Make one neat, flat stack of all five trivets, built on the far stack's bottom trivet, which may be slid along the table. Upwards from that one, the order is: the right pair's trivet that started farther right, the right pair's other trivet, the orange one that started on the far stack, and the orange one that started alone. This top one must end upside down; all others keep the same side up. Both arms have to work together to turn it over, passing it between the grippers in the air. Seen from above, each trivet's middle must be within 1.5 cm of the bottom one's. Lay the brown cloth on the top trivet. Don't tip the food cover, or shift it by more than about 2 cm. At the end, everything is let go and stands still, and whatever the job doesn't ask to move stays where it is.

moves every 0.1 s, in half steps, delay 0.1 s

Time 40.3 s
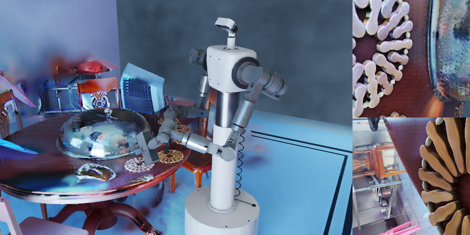C520 R485709686482546413509589545094e551696809 L448701651454559566466420549094e561671592

R519506513502494499500
R517504513501494502500
R517506513501494502500
R519506513502494499500
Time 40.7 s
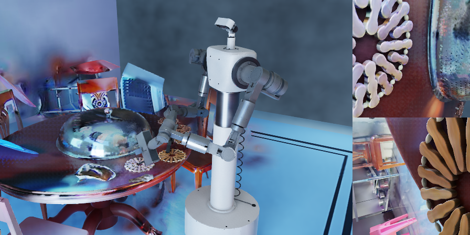C520 R488709688486546412506589545094e551696812 L448701651454559566466420549094e561671592

R519504513502494499500
R519504513502494499500
R520506515502494499500
R519504513500494500500
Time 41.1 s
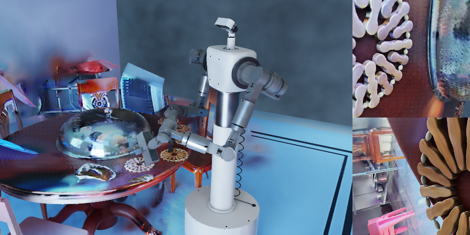C520 R492709690490546412504589546094e551696815 L448701651454559566466420549094e561671592

R519504513500494500500
R519506513502494499500
R519504513502494499500
R519506513502494499500
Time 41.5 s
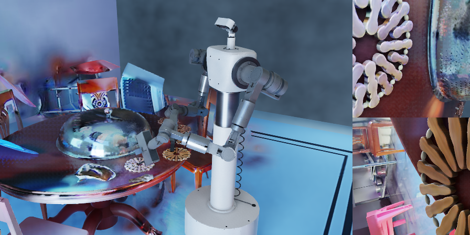C520 R496709693494546411502589546094e551696819 L448701651454559566466420549094e561671592

R519506513502494499500
R517504513500494500500
R520504515500492500500
R520506515502494499500
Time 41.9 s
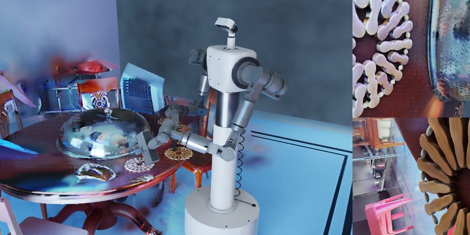C520 R500709695498545411500589545094e551696822 L448701651454559566466420549094e561671592

R519506513502494499500
R519506513503494501500
R517504513502494499500
R517504513500494500500
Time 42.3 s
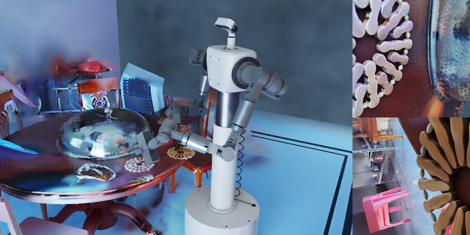C520 R503709697501546411498589546093e551696824 L448701651454559566466420549094e561671592

R511496509
R506484504
R501478504
R499474503
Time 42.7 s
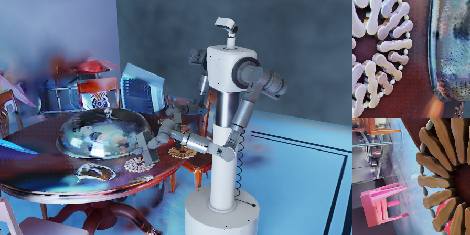C520 R506707699504547412498588547094e550696825 L448701651454559566466420549094e561671592

R499474503
R499476503
R499476503
R501474502
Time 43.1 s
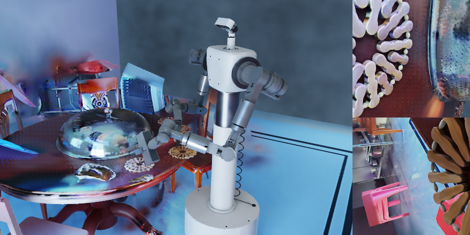C520 R505703700504547412498588547094e549696825 L448701651454559566466420549094e561671592

R501484502
R500496500
hold
hold
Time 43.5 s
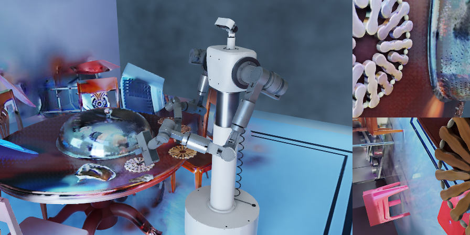C520 R506700700504547412497588547094e548696824 L448701651454559566466420549094e561671592

R497502509501500497500e499500503
R490510533502500493500e502498512
R482518565502500487500e509496527
R478522598502500480500e513494540
R474516626501500477500e517492551
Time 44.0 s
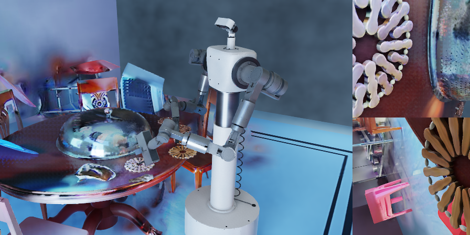C520 R502702710507547412504588548094e549696828 L448701651454559566466420549094e561671592

R476506649497500478500e518488561
R478490668494498481500e521484569
R486470681489498485500e520480573
R492452686484498490500e521476577
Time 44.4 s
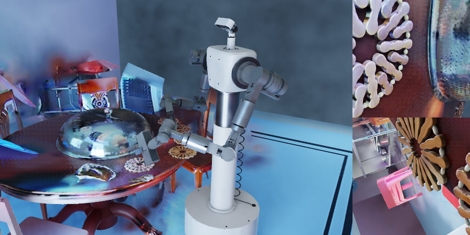C520 R498701742515542411516588545094e553693841 L448701651454559566466420549094e561671592

R501438687482498497500e519472578
R510426682483496506500e518470574
R517422667482496510500e514468569
R523426646485496513500e512470561
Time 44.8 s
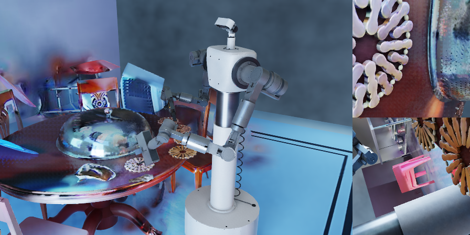C520 R499687781518530406515593533094e557687856 L448701651454559566466420549094e561671592

R525436620490496514500e509472552
R523452587492496513500e506478538
R514472550494498508500e503488522
R506490519e501496508
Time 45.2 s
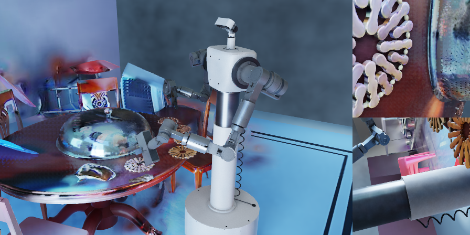C520 R504675804518524405505597526094e559682866 L448701651454559566466420549094e561671592

R501498504
hold
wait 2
R496504506e501498504
R487514523496506501500e509494510
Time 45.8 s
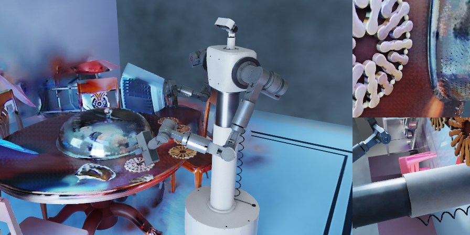C520 R503675805518524405504597525094e560681867 L448701651454559566466420549094e561671592

R478528549494514500500e524488515
R473544572494522500500e535480522
R473558591492526503500e542476526
R481568607494530502500e545470527
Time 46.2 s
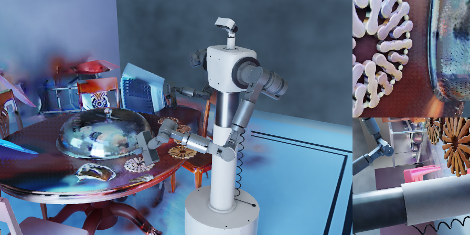C520 R499682816506520402505598520094e565679870 L448701651454559566466420549094e561671592

R492572616499532503500e545468529
R505572618501532504500e545466529
R515568615503530503500e540466527
R520558599505526503500e533470523
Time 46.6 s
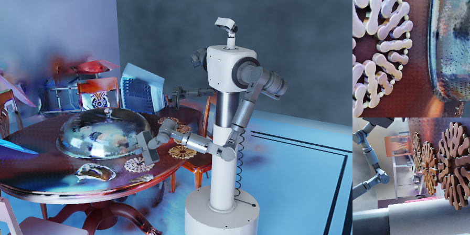C520 R498698844481518404505598517094e574672876 L448701651454559566466420549094e561671592

R521544575507520502500e527476516
R515526546504512501500e516486510
R508510516e505494503
R501502504
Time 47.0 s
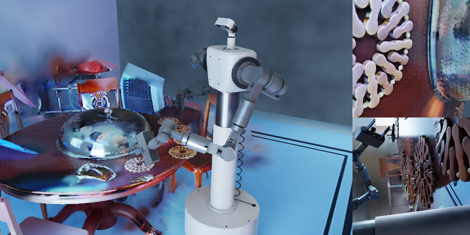C520 R501704854471521406506598520094e578668879 L448701651454559566466420549094e561671592

hold
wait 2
L493506504
L487514511
L484516516
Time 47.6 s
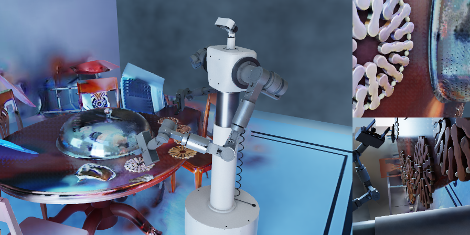C520 R501704854471521407506598520094e578668879 L447703651454559566466420549094e560671593

L484516516
L485516513
L486518515
L484516516
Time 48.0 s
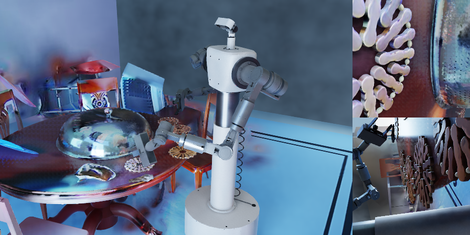C520 R501704854471521407506598520094e578668879 L444706654454559566466420549094e558671595

L484516516
L484516516
L484516516
L496510508
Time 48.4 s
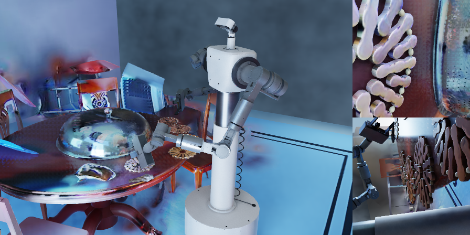C520 R501704854471521407506598520094e578668879 L440710657454559566466419549094e556671599

L507506502
R500506500498500501460 L511506501
R501514497494500502460 L511508501
R499516498494500502471 L511508501
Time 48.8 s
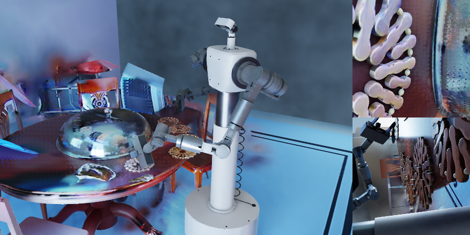C520 R501705854471520406506598519067e577668879 L441710658453558566467419549094e556671599

R499516498494500502487 L513508500
R499516498492500503494 L518508498
R499516496492500503500 L523506499
R499516496494500502500 L525506500499502498500
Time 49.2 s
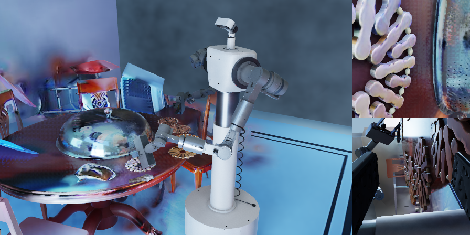C520 R501709854470514406504599513046e574670878 L444710658453558566468418548093e559673599

R499518498494500502500 L525506500499504498500
R499516498494500500500 L525506500
R499516498492500501500 L525506500499504498500
R497516499492500503500 L527508499
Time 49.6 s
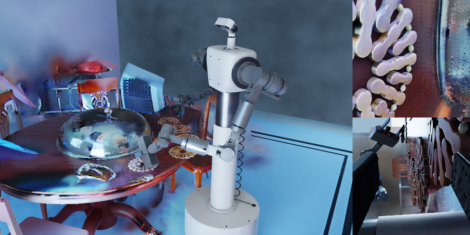C520 R501713854470509405503600509046e570672878 L448710658454558568469418549093e562675597

R497516499494500502500 L525506498
R499516498494500502500 L527506499499502498500
R499516498494500502500 L525506500
R497516497494500502500 L525508500499502498500
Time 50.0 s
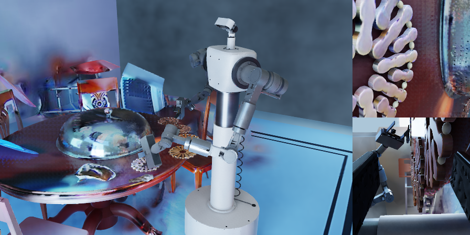C520 R501716853470505405501600505046e565673878 L452710658455558568470418549093e565676596

R499516496494500502500 L525506500
R497512492494500502500 L525506500499504498500
R497508491 L527506498
R496506487 L527506498
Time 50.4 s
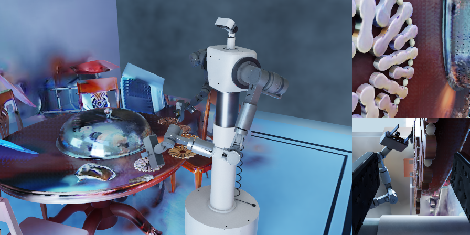C520 R500719852470501405500600501046e561674878 L457710658456558569471418550093e569677595

R495504485 L525508500
R494504483 L525506500499502498500
R494504483 L527506499
R494504483 L525506500499504498500
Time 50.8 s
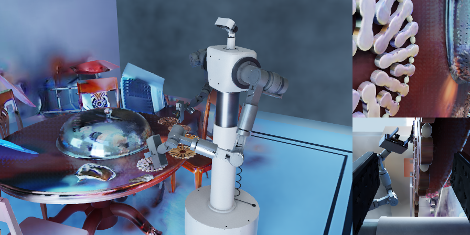C520 R500720849470501405500600501046e561676876 L462710659457558569471418550093e572679593

R495504485 L525508500
R494504483 L527506499
R494504483 L527506499499502498500
R500500500 L500500500500500500500
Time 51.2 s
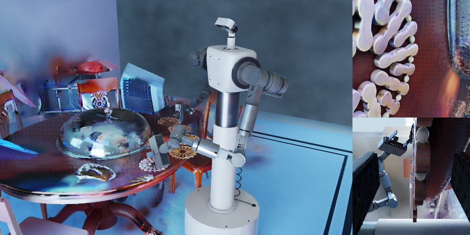C520 R499721846470501405500600501046e562677874 L465709658458558570472419551093e573679592

R500500500 L500500500500500500500
R499500496 L515510499
L511506501
L502504499
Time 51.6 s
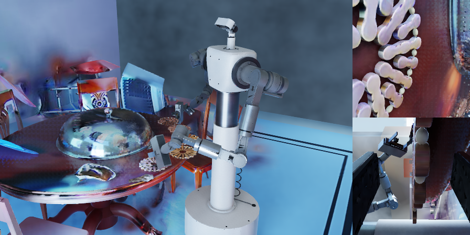C520 R498721845470501405500600501046e562677873 L466710658458558570473419551093e575680592

hold
R502500506
R504498511 L504502501
R498500501 L503502501
R496502489 L502504499
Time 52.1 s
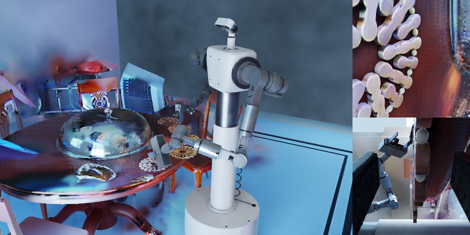C520 R499721846470500405500600501046e562677874 L466710658458558570473419551093e575680592

R497502491 L502504499
R499502496500498500460 L502504499
R499500498500498500460 L502504499
R499500498500500500473
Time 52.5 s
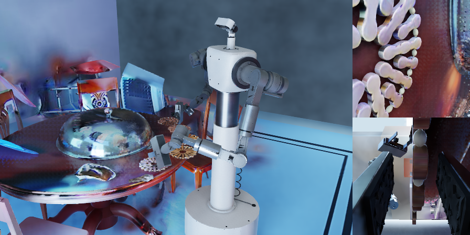C520 R498721845470501404500600501007e562677873 L466710658458558570472419551093e575680592

R499500498500500500493
R500500500500500500495
R500500500500500500495 L502502499
R500490500500500500495
R500480500 L503504501
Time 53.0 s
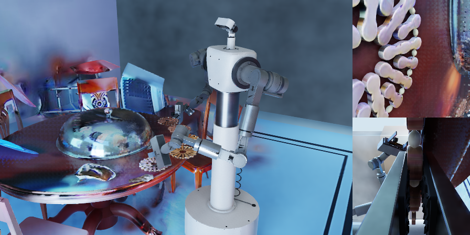C520 R498721844471501404500600501006e562677873 L466710658458558570472419551093e575680592

R500478500 L503504501
R500478500 L502504499
R502478499
R502480499 L502502499
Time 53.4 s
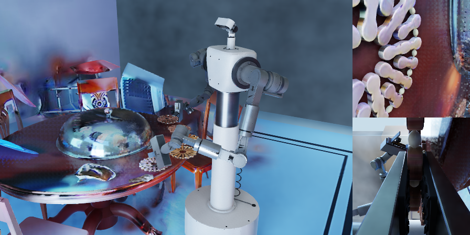C520 R498716844471501404500600501006e565677872 L466710658458558570472419551093e575680592

R500488500
L503504501
L504504499
L502502499
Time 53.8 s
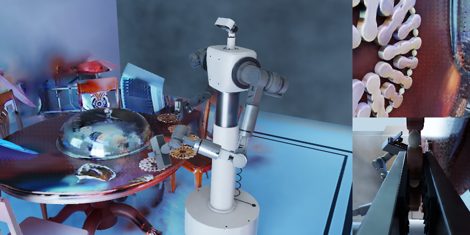C520 R498714844471501404500600501006e567677872 L466710658458558570472419551093e575679592

hold
L502504499
L502504499
L502504499
L502504499
L503502501
hold
L502504499
L502504499
L502494499
L502482499
L502478499
L500476500
L500478500
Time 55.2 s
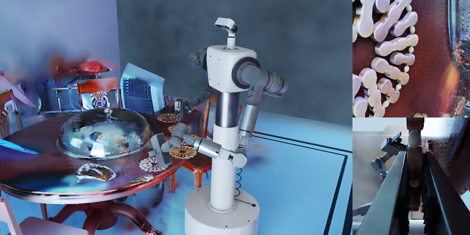C520 R498714844471501404500600501006e567677872 L467707658459559570471419552093e574679591

L500476500
L500486500
hold
hold
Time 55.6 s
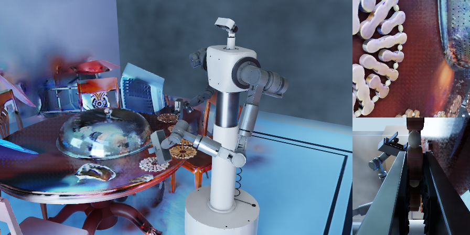C520 R498714844471501404500600501006e567677872 L467703658459559570472419552093e573678590

hold
L500496487e499494490
L499486465e498482469
L498482461e497478465
L499490477e496488482
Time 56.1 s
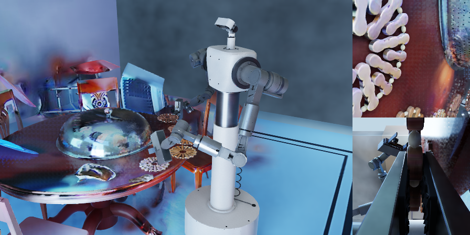C520 R498714844471501404500600501006e567677872 L467702654460559570471419552093e573676588

L500498494
hold
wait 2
L494506506
L490514514
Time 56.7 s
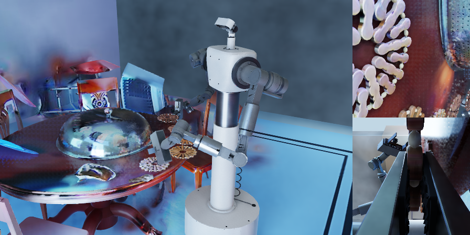C520 R498714844471501404500600501006e567677872 L467702653459559570471419552093e573675586

L490516516
L489514516
L488514515
L488516515
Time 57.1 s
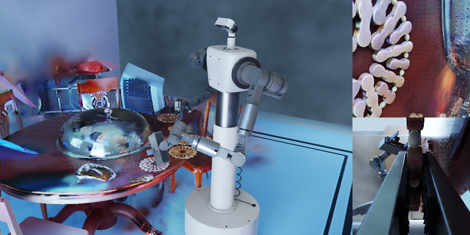C520 R498714844471501404500600501006e567677872 L464705656459559570471419552093e572676589

L488516515
L488516515
L489516516
L489516516
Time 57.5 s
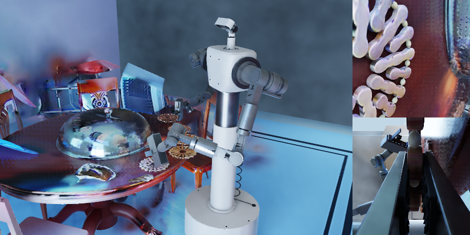C520 R498714844471501404500600501006e567677872 L462709659459559570471419552093e570677591

L499510509
L506506500
L509508497
L510506499
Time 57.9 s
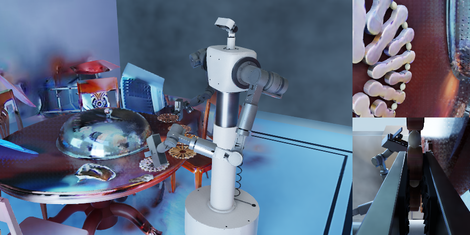C520 R498714844471501404500600501006e567677872 L461710660459559570471419551093e570677593

L512506498
L511508496
L516508497
L520506496
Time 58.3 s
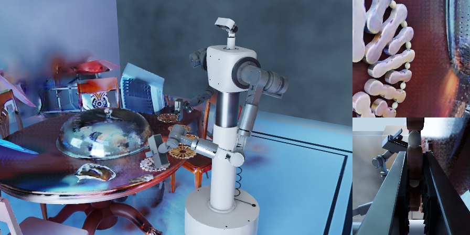C520 R498714844471501404500600501006e567677872 L463710660458558570473418551093e573678592

L522504495
L522504495
L522506495
L522506495
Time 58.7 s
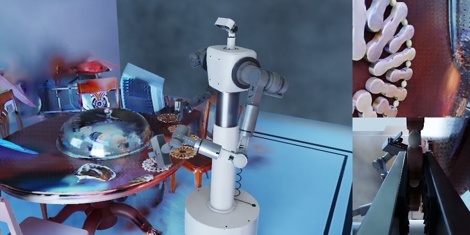C520 R498714844471501404500600501006e567677872 L467710659458558570473418551093e576679591

L522504495
L522506495
L514496497501500496463
L506484498501500496463
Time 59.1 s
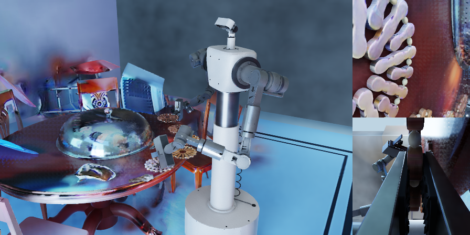C520 R498714844471501404500600501006e567677872 L472711658460559570471419551075e579680590

L501476497500500500481
L501476497501500502495
L501478497
L501476497
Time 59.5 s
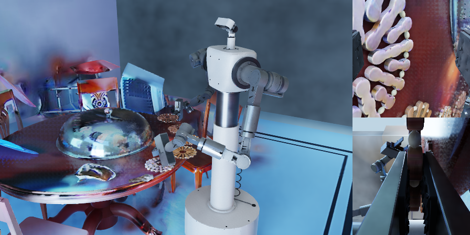C520 R498714844471501404500600501006e567677872 L472707658460559570471419551057e578679589

L501474497
L501476497
L499486498
L499496498
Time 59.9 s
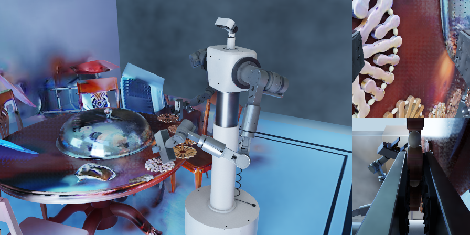C520 R498714844471501404500600501006e567677872 L472702658460559570471419551057e577678587

hold
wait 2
R503502495e506500498
R510502480504498499495e519500494
R519502462508494497495e535498486
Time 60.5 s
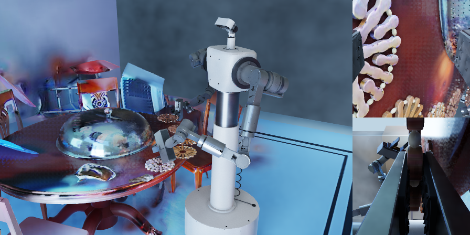C520 R498714842471502404500600502006e570677871 L472702658460559570471419551057e577678587

R527498442508490499495e549496482
R534490424508488499495e560494478
R541478406506488500495e571490472
R544466397504490501495e575484471
